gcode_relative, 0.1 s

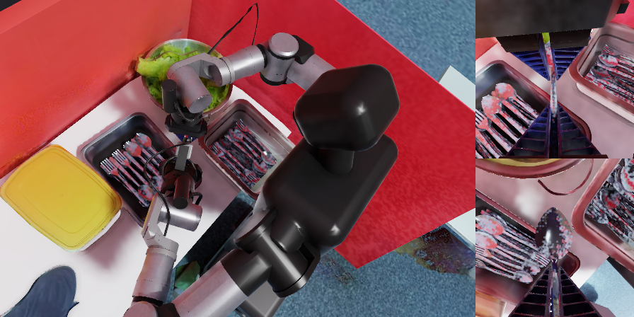R 355 42 181, -6 -3 -100, -84 -54 7, 12. L 326 85 174, 43 -67 -60, -84 -54 0, 11. Camera 117 422 1176, 7 -41 -91, -75 -62 22

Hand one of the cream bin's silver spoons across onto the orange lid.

T1 G91 G1 X0.0 Y0.0 Z0.0 A-0.2 B0.3 C0.0 S26.8
T2 G91 G1 X-0.3 Y0.3 Z-0.6 A0.0 B0.0 C0.0 S0.0
